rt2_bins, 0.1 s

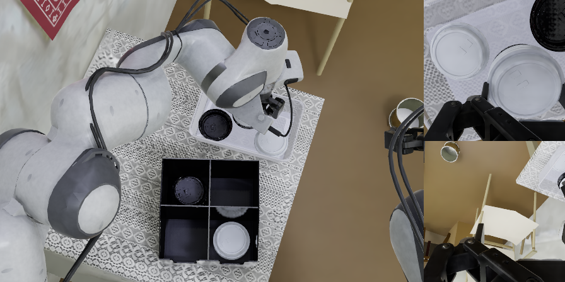R 351 -356 392, 48 0 -88, -3 100 -2, 88. L 543 -114 61, 0 0 -100, 62 78 1, 79. Camera 76 5 1221, 31 -2 -95, -5 -100 0

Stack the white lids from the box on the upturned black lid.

0 128 128 128 128 128 128 0 128 128 128 128 128 128 76
